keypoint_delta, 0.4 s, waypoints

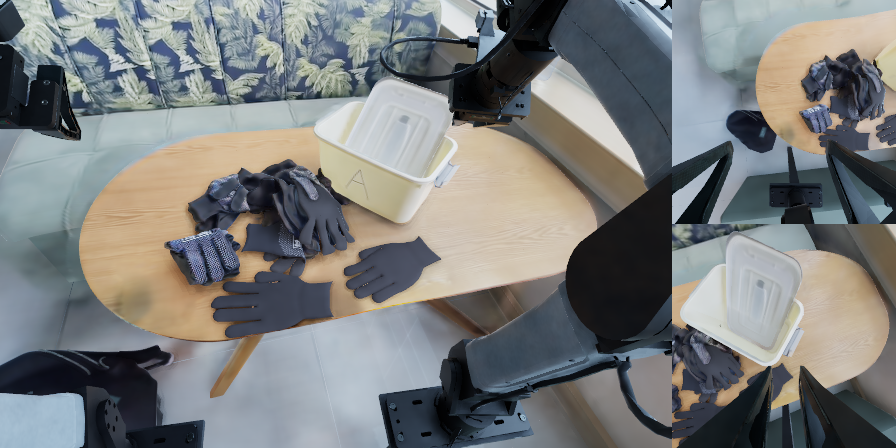R 228 263 480, 7 82 57, 100 -2 -9, 30. L -323 225 317, -9 87 48, 99 2 16, 98. Camera 544, 6 74 67, 100 -8 0

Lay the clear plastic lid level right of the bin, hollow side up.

R474572619588476522564477480
